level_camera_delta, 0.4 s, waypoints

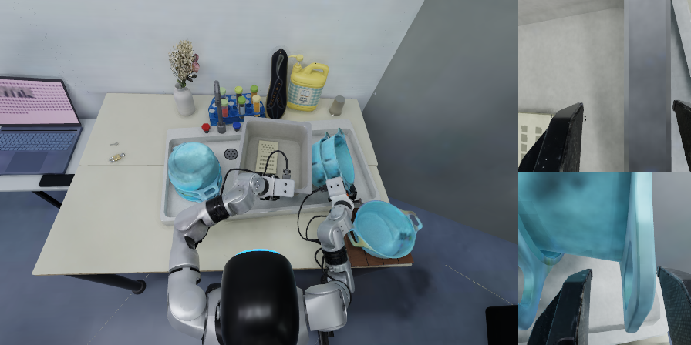R 333 737 390, 41 40 82, 76 -64 -7, 30. L 99 722 373, 55 77 33, -7 43 -90, 45. Camera 868, 5 86 51, 100 -5 0

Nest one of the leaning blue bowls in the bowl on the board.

R500498501501500501495 L501501499500501500495
